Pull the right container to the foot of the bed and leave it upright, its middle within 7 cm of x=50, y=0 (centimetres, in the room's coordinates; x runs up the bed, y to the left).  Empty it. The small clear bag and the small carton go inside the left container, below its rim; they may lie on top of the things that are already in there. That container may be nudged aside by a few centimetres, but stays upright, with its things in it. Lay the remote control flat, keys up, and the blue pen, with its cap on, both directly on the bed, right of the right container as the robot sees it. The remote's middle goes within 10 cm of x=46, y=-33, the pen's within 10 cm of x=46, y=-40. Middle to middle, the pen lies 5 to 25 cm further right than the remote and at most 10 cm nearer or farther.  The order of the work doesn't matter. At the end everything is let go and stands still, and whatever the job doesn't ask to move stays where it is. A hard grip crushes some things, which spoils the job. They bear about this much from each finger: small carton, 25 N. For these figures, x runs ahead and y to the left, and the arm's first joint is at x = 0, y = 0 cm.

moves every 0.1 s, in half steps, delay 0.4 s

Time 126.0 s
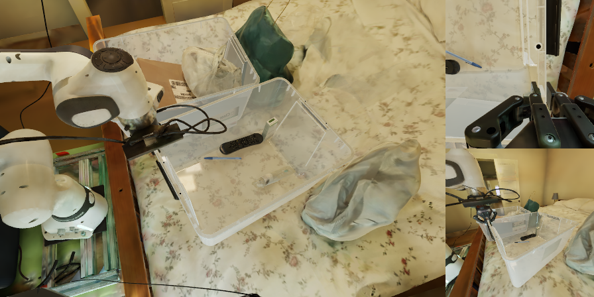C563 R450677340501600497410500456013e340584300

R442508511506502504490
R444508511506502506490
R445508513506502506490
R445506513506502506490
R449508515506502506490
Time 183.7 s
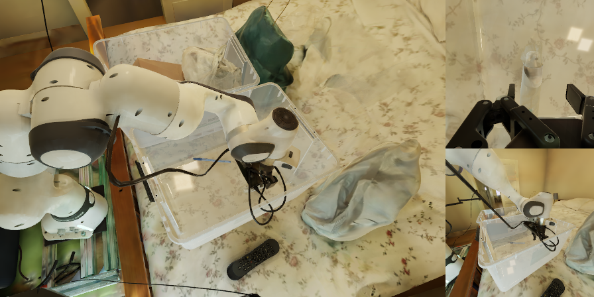C563 R531723337492600496457500590070e435595320

R519512513
R515512513
R511512511
R506508510
R502504506
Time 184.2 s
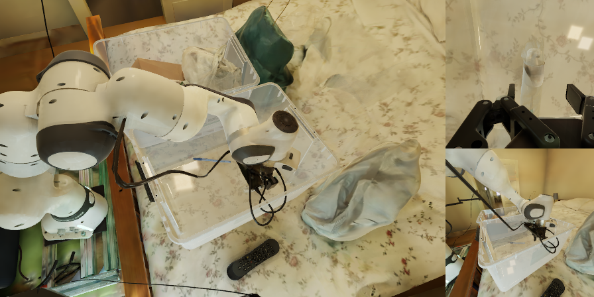C563 R532725337492600496457500590070e437596320

hold
R498496500
R496496498
R496496498
R496496498
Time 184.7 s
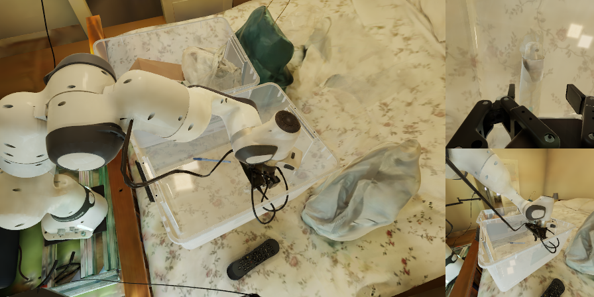C563 R534727339492600497458500591070e439598321

R496496498
R496496498
R496496498
R496496498
R496496498
R496496498
R496496498
R496496498
R496498498
R494498498
R494500498
R494500496
R496514494498496502500
R498530490498492502500
R500542490500492500500
R504554490500492500500
R509562490500492498500
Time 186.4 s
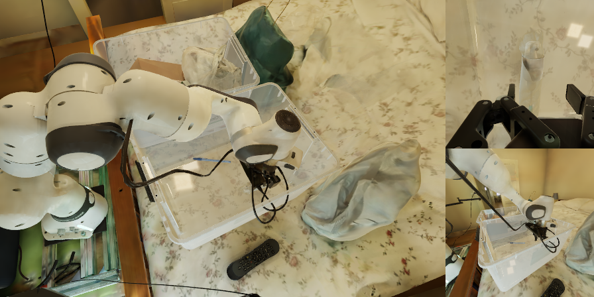C563 R534726339492600497458500591070e439598321

R514568491500492496500
R518570493500492494500
R518570493500492494500
R520568493500492494500
R520564491500492494500
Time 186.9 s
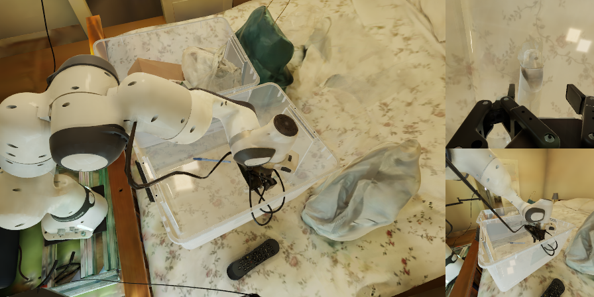C563 R531731338489599496458499591070e440600321

R522550491500492494500
R522536493500492494500
R524524493500492494500
R526518495500492492500
R526516495500492492500
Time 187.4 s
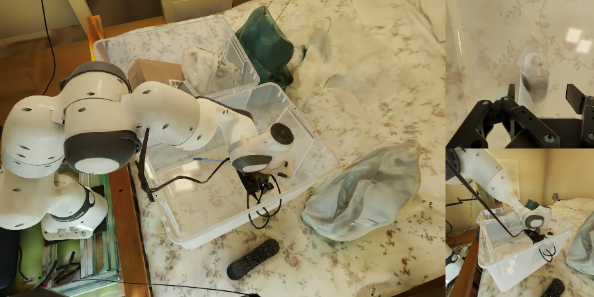C563 R530741338489599497458498591070e443603321

R526516495500492494500
R520516495498494496500
R516514495
R512510497
R508504500
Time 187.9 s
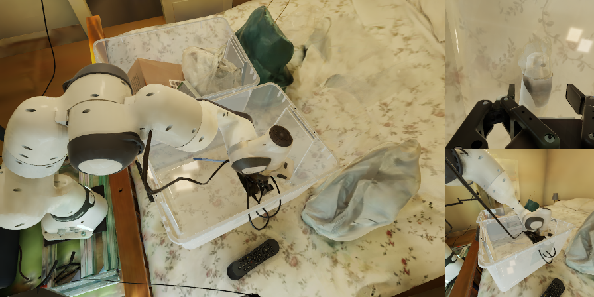C563 R531743338490599497457499590070e444605321

hold
hold
R498496500
R496496500
R494498500
